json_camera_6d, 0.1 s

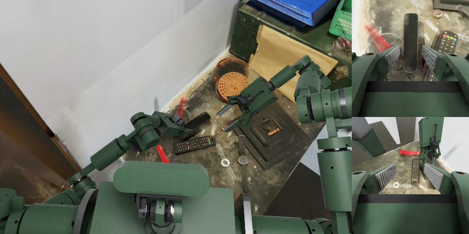R 181 19 1085, -65 57 50, -33 -81 49, 67. L 40 44 1279, 50 11 86, 59 68 -43, 52. Camera 1145, 0 -53 -85
{"right": {"position": [0.181, 0.019, 1.085], "rotation": [-0.685, -0.154, -0.712, -0.326, -0.810, 0.488], "gripper": 0.067}, "left": {"position": [0.040, 0.044, 1.279], "rotation": [0.635, -0.723, -0.274, 0.593, 0.682, -0.427], "gripper": 0.052}}

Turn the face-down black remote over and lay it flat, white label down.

{"right": {"position": [0.181, 0.019, 1.085], "rotation": [-0.684, -0.155, -0.713, -0.326, -0.810, 0.488], "gripper": 0.068}, "left": {"position": [0.041, 0.038, 1.269], "rotation": [0.633, -0.725, -0.273, 0.595, 0.681, -0.427], "gripper": 0.054}}
